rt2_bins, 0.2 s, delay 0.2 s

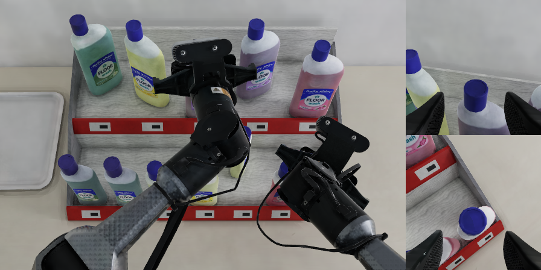R 335 -228 217, 45 -36 -82, -62 -78 1, 55. L 499 -1 343, 92 16 -36, 17 -99 0, 55. Camera 5 -6 967, 48 0 -88, -1 -100 0

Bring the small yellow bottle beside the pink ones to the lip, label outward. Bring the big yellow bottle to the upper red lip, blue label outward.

0 132 134 131 127 127 156 111 131 139 131 127 129 120 111
